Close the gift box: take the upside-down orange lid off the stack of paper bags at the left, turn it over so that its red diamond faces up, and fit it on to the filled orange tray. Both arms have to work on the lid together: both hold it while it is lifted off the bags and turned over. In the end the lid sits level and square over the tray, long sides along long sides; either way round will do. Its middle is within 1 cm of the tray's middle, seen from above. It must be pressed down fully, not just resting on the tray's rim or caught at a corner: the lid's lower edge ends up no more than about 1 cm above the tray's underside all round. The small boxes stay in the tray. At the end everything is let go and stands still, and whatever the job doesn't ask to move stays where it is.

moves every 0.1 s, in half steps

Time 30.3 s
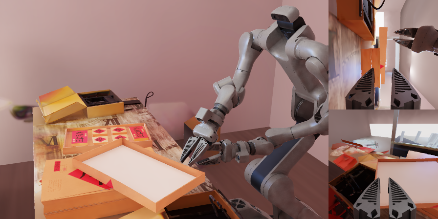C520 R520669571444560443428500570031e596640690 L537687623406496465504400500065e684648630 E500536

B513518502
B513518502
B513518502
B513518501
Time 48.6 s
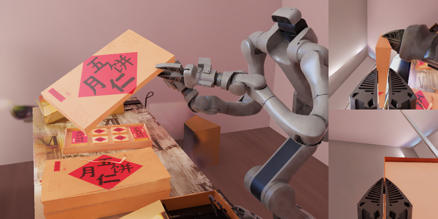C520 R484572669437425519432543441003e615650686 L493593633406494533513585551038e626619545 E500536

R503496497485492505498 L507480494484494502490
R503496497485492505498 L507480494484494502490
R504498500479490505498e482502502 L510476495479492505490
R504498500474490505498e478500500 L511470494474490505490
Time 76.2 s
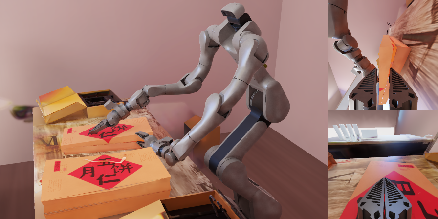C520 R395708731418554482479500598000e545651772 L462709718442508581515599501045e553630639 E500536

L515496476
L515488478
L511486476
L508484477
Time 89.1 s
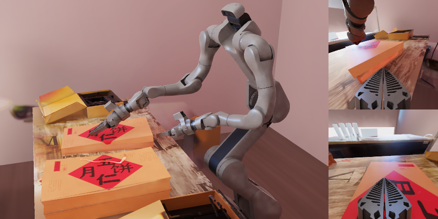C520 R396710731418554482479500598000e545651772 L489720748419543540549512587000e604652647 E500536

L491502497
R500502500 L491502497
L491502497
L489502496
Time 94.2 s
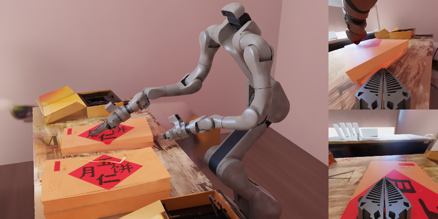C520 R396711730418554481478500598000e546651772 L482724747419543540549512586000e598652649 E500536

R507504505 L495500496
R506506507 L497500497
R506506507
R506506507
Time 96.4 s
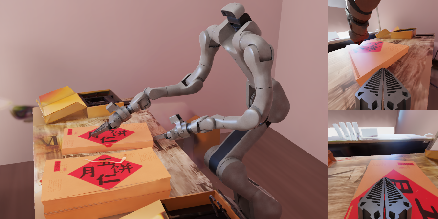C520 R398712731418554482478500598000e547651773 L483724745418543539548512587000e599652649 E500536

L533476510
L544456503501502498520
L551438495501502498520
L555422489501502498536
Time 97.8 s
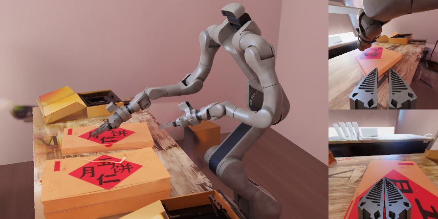C520 R398712731418554482478500598000e547651773 L496704742419543539548512587039e612649640 E500536

L503500503
hold
hold
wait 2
R500502500
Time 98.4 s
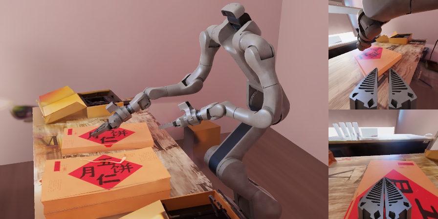C520 R398712731418554482478500598000e547651773 L496704743419543539549512587039e612649640 E500536

R498504499
R498504499
R496500499
R495498496
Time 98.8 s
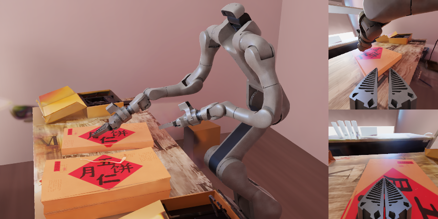C520 R398714732418555482479500598000e547651773 L496704743419543539549512587039e612649640 E500536

R494500493
R494498493
R496498494
R498500493
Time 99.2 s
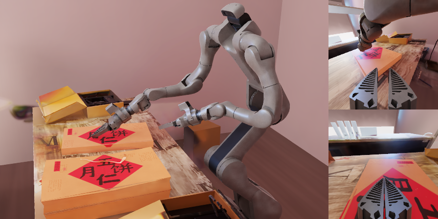C520 R397714732418554482479500598000e547651772 L496704743419543539549512587039e612649640 E500536

R498502493
R500500500
hold
hold
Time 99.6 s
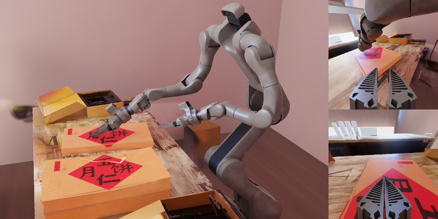C520 R397714733418554482479500598000e547651773 L496704743419543539549512587039e612649640 E500536

hold
R504470500500500500540
R508440501500500500540
R520412503500500500529
R537404505500500500506
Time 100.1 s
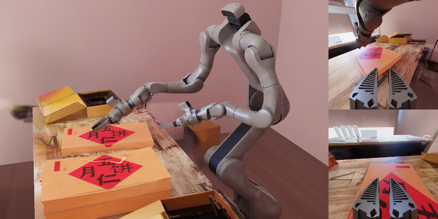C520 R400701733418554482479500598039e548652775 L496704743419543539549512587039e612649640 E500536

R547400507
R553402507
R535442502
R514482497
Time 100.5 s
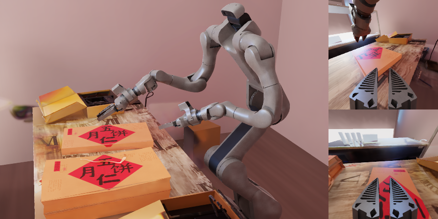C520 R407687735418554482479500598039e552652777 L496704743419543539549512587039e612649640 E500536

hold
hold
hold
hold
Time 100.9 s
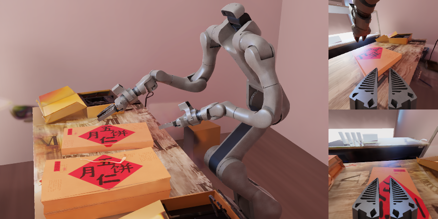C520 R407687735418554482479500598039e553652777 L496704743419543539549512587039e612649640 E500536

hold
hold
hold
hold
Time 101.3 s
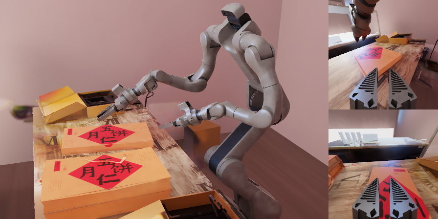C520 R407687735418554482479500598039e553652777 L496704743419543539549512587039e612649640 E500536

hold
hold
hold
hold
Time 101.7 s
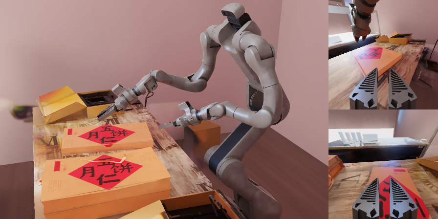C520 R407687735418554482479500598039e553652777 L496704743419543539549512587039e612649640 E500536

done
